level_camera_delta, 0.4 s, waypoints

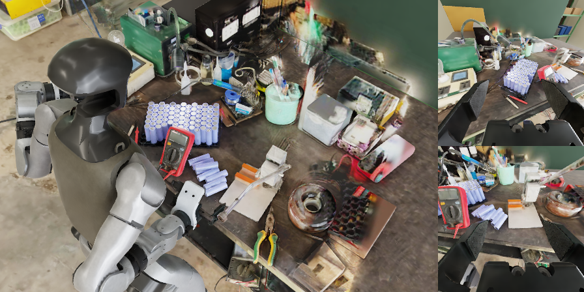R -27 905 600, 53 33 78, 82 1 -57, 82. L -334 813 893, 87 25 42, 44 -3 -90, 82. Camera 1030, 0 76 64, 100 0 0

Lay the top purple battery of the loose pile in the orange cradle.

R502506519508504521450
